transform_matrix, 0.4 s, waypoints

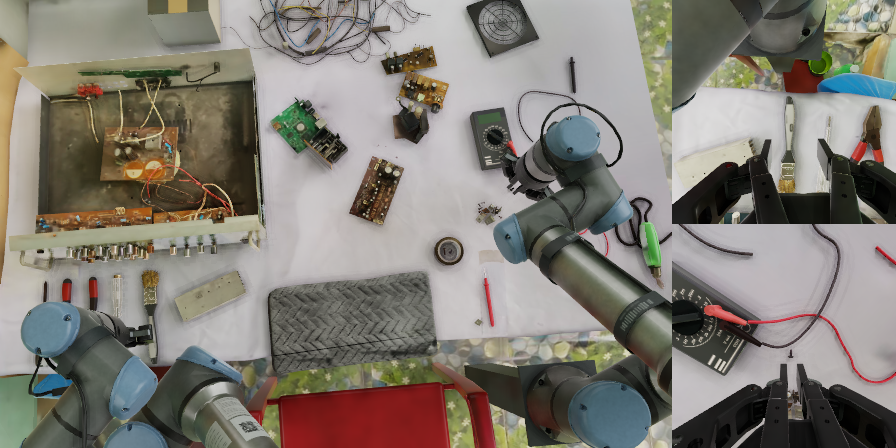R 457 -358 47, 0 0 -100, -78 -62 0, 11. L 195 440 131, -7 -1 -100, -8 100 0, 48. Camera 171 52 1222, 20 -2 -98, -8 -100 0
right matrix: 0.620 -0.784 0.004 0.457 -0.784 -0.620 0.002 -0.358 0.001 -0.005 -1.000 0.047; gripper: 0.011
left matrix: -0.994 -0.081 -0.072 0.195 -0.081 0.997 -0.007 0.440 0.073 -0.002 -0.997 0.131; gripper: 0.048

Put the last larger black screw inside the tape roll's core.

right matrix: 0.670 -0.742 0.005 0.458 -0.742 -0.670 0.003 -0.361 0.002 -0.006 -1.000 0.014; gripper: 0.019
left matrix: -0.994 -0.082 -0.073 0.195 -0.082 0.997 -0.008 0.440 0.073 -0.002 -0.997 0.131
